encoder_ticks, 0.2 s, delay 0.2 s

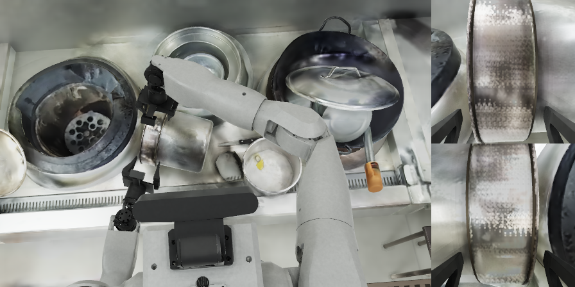R joints -70 -12 83 69 10 17 83, 601 135 213, -16 16 -97, 31 94 11, 77. L joints -28 12 -3 -111 1 -1 11, 470 186 120, 94 -30 -14, -32 -94 -11, 77. Camera 12 -23 1336, 39 -2 -92, -8 -100 -1
1257,1915,2987,2838,2158,2236,2989,77,1732,2179,2018,781,2063,2042,2171,77

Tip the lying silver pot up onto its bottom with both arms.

1249,1916,3003,2833,2148,2235,2980,16,1734,2179,2017,784,2063,2040,2175,16
